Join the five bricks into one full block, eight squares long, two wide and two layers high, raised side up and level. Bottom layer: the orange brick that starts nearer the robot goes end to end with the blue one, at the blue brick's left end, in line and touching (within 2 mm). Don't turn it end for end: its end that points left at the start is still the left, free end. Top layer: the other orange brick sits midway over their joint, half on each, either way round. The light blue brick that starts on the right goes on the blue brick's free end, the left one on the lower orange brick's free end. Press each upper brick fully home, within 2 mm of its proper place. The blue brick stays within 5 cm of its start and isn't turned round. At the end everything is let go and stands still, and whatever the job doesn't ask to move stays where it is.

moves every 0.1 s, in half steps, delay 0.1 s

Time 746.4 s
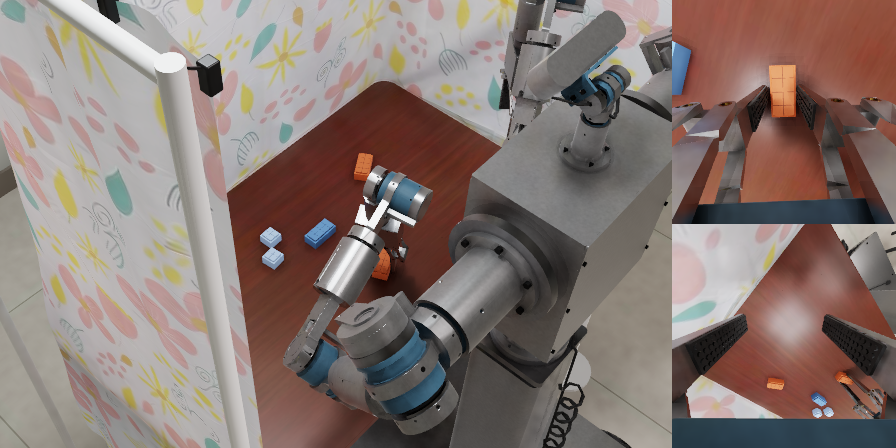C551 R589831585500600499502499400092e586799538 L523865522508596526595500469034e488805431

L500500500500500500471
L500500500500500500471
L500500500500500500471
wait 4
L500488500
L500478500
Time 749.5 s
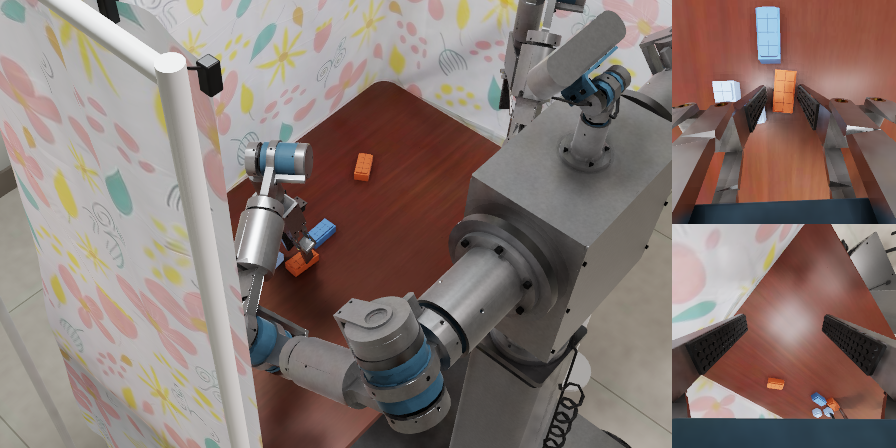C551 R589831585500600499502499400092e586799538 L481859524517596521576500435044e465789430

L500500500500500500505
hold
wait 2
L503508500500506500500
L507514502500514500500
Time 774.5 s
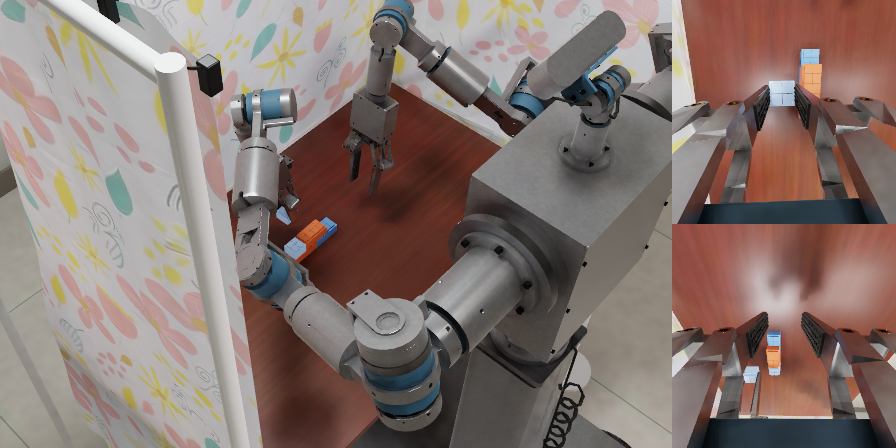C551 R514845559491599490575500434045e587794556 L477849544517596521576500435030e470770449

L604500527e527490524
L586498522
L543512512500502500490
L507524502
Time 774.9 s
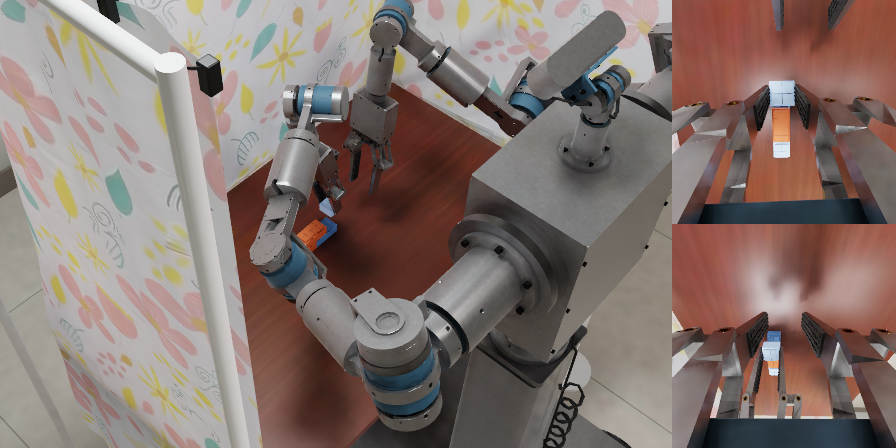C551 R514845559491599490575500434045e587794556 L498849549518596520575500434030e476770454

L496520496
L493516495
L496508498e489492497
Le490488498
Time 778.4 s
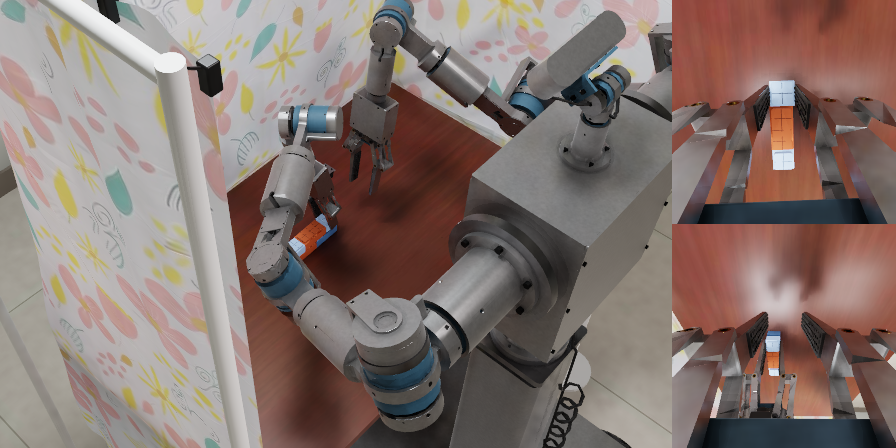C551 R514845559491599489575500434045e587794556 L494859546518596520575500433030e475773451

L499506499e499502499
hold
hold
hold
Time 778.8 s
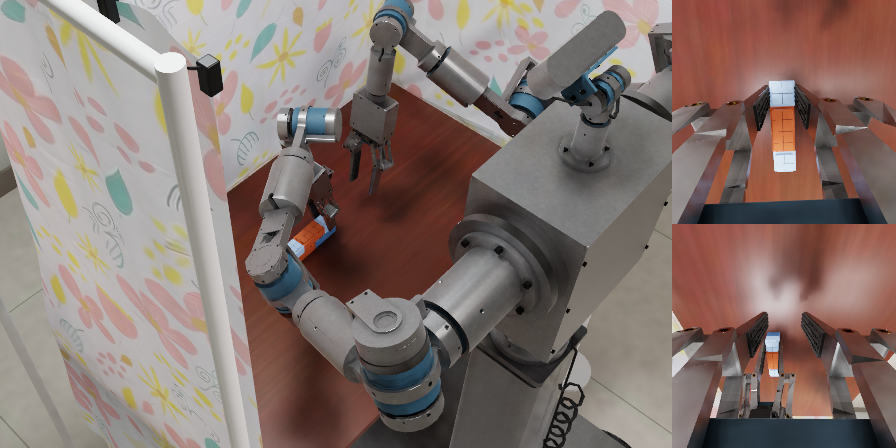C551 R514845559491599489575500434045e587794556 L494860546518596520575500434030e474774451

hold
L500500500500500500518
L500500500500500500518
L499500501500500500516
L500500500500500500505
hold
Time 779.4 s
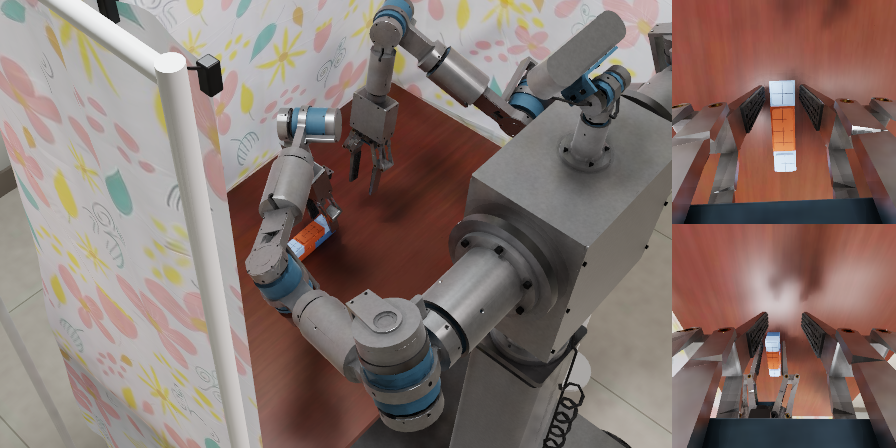C551 R514845559491599489575500434045e587794556 L493860546517596520575500434045e474774451

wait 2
L500488500
L500478500
L500456494
L496432490
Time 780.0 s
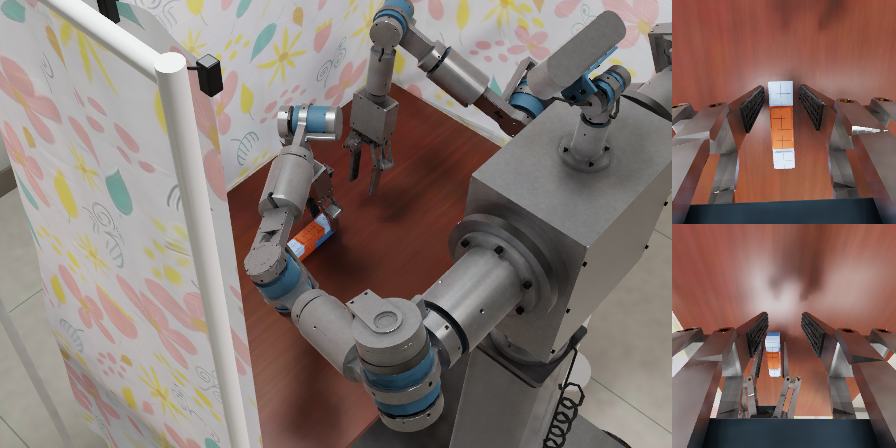C551 R514845559491599489575500434045e587794556 L494857546518596520574500433046e473773450

L490446452497500503500
L488468416494498505500e438498448
L484480403494498505500e439502440
L482482402493500507500
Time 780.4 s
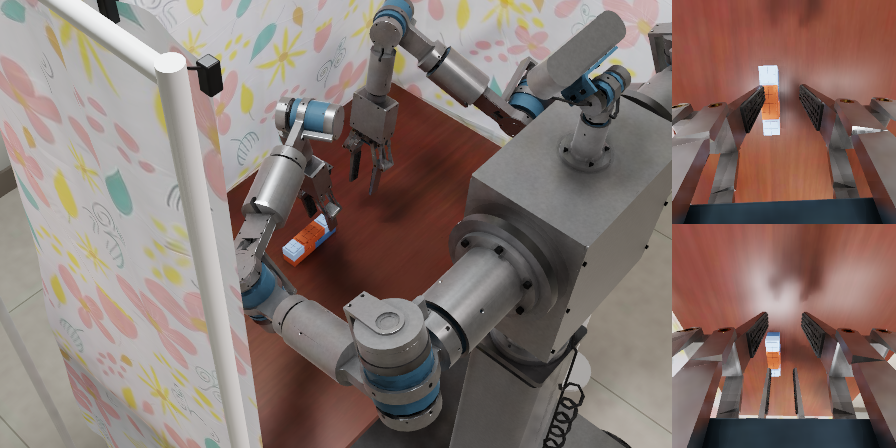C551 R514845559491599489575500434045e587794556 L492847533515597518575500434046e464771443

L485484413494500505500
L487486422496500504500
L491492446
L494496470497500503500
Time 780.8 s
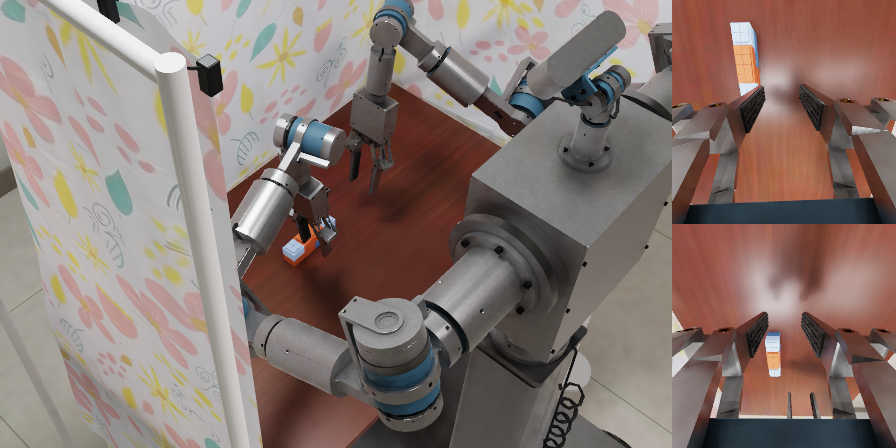C551 R514845559491599489575500434045e587794556 L490843516512598514575500434046e455772433

L498498486
L500498497
hold
hold
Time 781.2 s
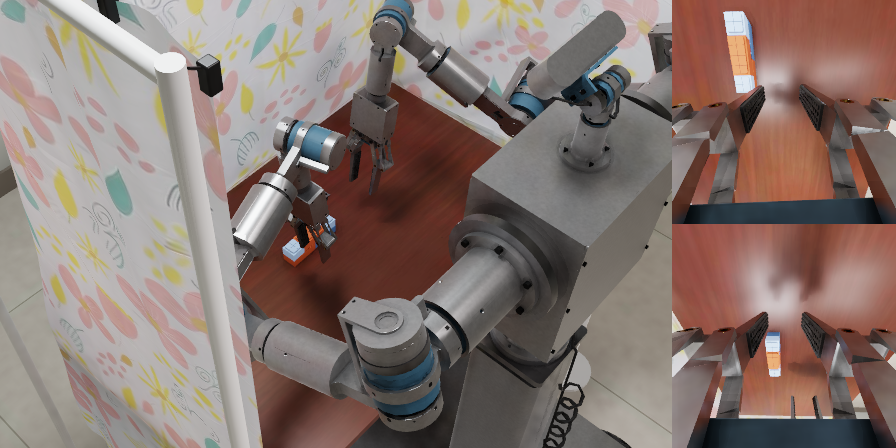C551 R514845559491599489575500434045e587794556 L489843513511599513575500434046e454772431

hold
hold
hold
hold
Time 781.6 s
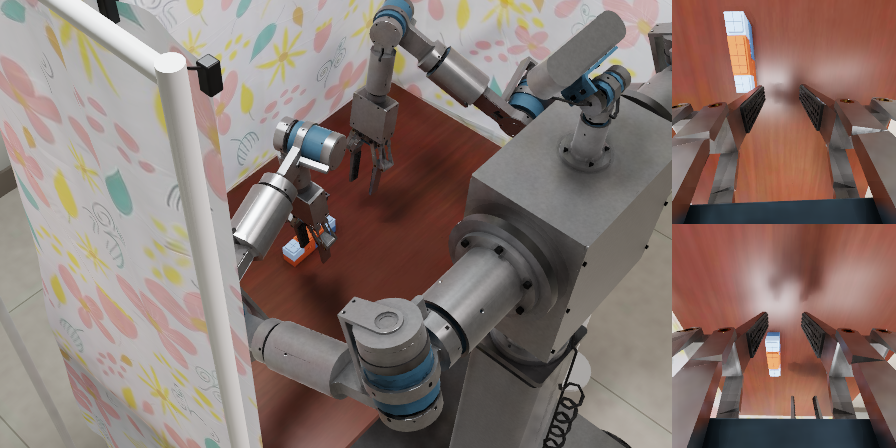C551 R514845559491599489575500434045e587794556 L489843513511599513575500434046e454772431

hold
hold
hold
hold
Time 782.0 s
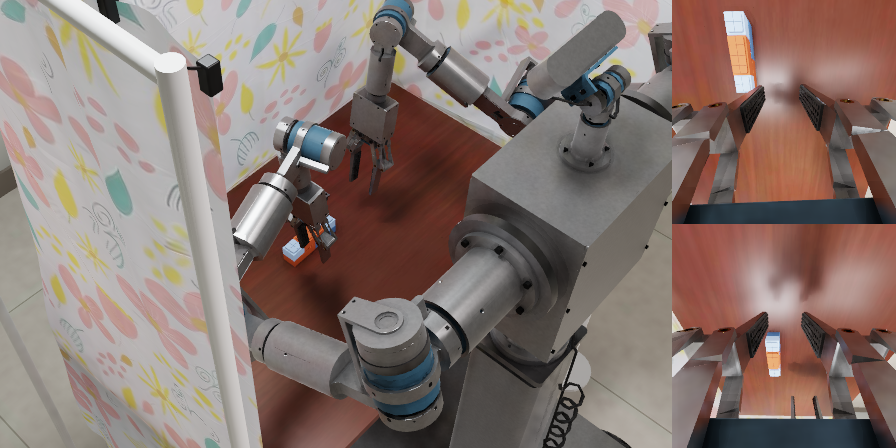C551 R514845559491599489575500434045e587794556 L489843513511599513575500434046e454772431

hold
hold
hold
hold
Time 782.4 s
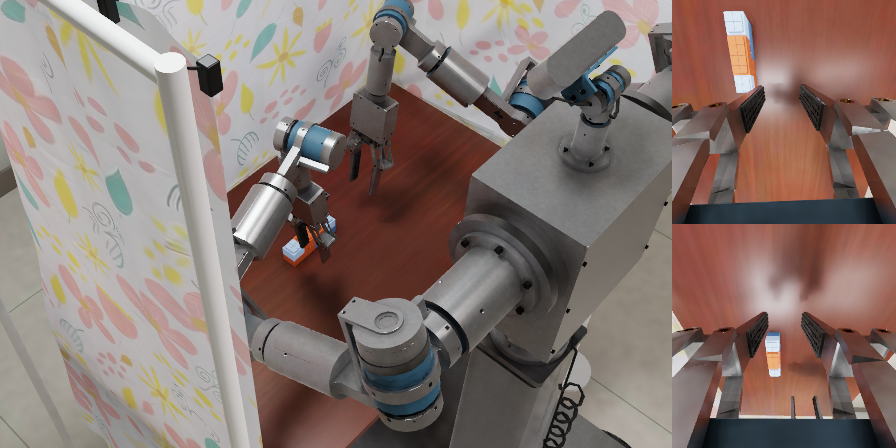C551 R514845559491599489575500434045e587794556 L489843513511599513575500434046e454772431

done
